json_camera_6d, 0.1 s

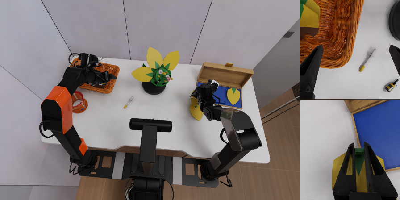R 289 -54 951, 14 -45 88, 86 50 12, 13. L -226 -107 894, 31 -2 95, 93 -18 -31, 92. Camera 889, 1 -46 -89
{"right": {"position": [0.289, -0.054, 0.951], "rotation": [0.494, -0.741, -0.455, 0.858, 0.501, 0.116], "gripper": 0.013}, "left": {"position": [-0.226, -0.107, 0.894], "rotation": [-0.179, -0.983, 0.036, 0.932, -0.181, -0.313], "gripper": 0.092}}

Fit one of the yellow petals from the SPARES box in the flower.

{"right": {"position": [0.246, -0.015, 0.916], "rotation": [0.761, -0.507, -0.406, 0.644, 0.667, 0.375], "gripper": 0.000}, "left": {"position": [-0.169, -0.077, 0.863], "rotation": [-0.305, -0.944, 0.129, 0.812, -0.328, -0.482], "gripper": 0.093}}
